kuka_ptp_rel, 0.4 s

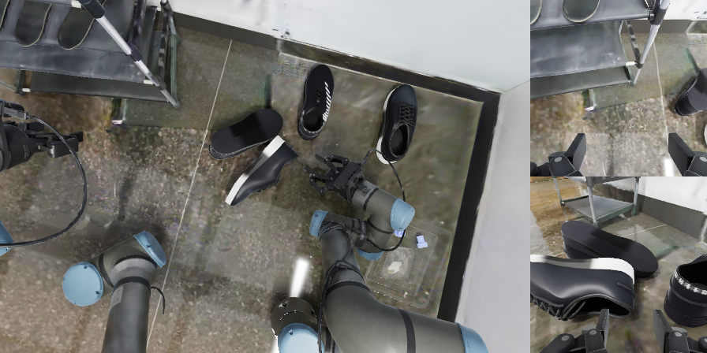R joints -89 -115 -132 9 142 -47, 507 -218 115, 34 80 -50, 91 -42 -6, 50. L joints -46 -54 -110 -86 72 39, 374 359 422, 47 -2 -88, 1 -100 3, 88. Camera 336 -112 1079, 9 3 -100, 27 -96 0

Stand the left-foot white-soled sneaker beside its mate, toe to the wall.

R: PTP_REL {A1 1.37, A2 -3.65, A3 0.32, A4 4.74, A5 -0.76, A6 1.83}
R: GRIP(50.5)
